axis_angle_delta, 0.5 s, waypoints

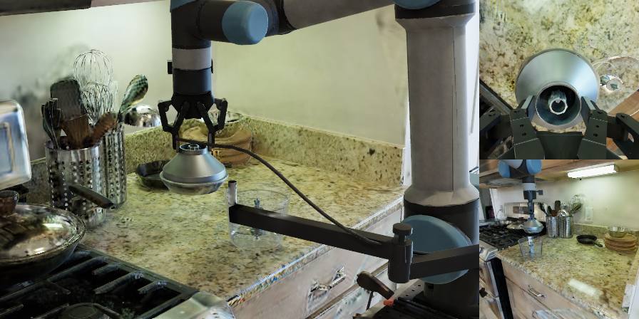R 517 166 213, 0 0 -100, -66 -75 0, 53. Camera -476 1146 620, 63 -71 -30, -75 -66 0

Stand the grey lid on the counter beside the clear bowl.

position: 1.9 2.8 -0.8; rotation: -0.03 0.92 0.39 0.1; gripper: 1.3
